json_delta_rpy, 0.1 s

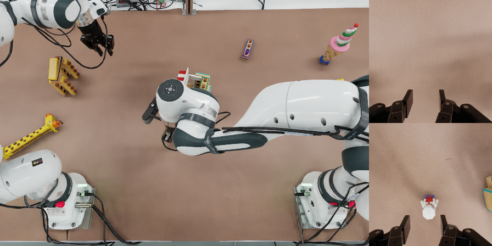R 205 68 148, -1 0 -100, 88 -48 -1, 50. L 561 380 189, -10 -13 -99, -12 -98 14, 44. Camera -89 23 1038, 35 1 -94, 0 -100 -1

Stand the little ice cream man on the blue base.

{"right": {"grip": 0.55}, "left": {"position": {"x": 2.8, "y": 2.6, "z": 0.7}, "rotation": {"roll": 0.5, "pitch": -0.6, "yaw": -0.3}, "grip": 0.48}}
